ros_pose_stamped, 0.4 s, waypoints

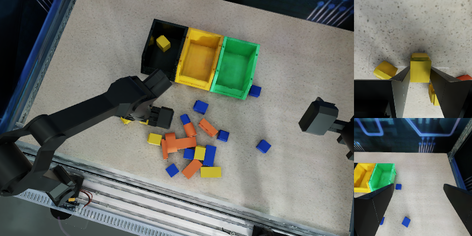R 352 -302 289, 75 3 -66, 2 -100 -2, 86. L 266 139 30, 0 -1 -100, 1 -100 1, 28. Camera 150 0 750, 19 5 -98, 26 -97 0
right_pose: {position: {x: 0.3518, y: -0.3017, z: 0.2886}, orientation: {x: -0.911, y: -0.007, z: -0.413, w: 0.013}}
right_gripper: {position: 0.0860}
left_pose: {position: {x: 0.2665, y: 0.1391, z: 0.0299}, orientation: {x: 1.000, y: 0.003, z: 0.001, w: 0.004}}
left_gripper: {position: 0.0284}

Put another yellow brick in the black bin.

right_pose: {position: {x: 0.3516, y: -0.3018, z: 0.2887}, orientation: {x: -0.911, y: -0.007, z: -0.413, w: 0.013}}
left_pose: {position: {x: 0.3199, y: 0.1325, z: 0.0899}, orientation: {x: 0.998, y: -0.001, z: 0.046, w: 0.039}}
left_gripper: {position: 0.0176}
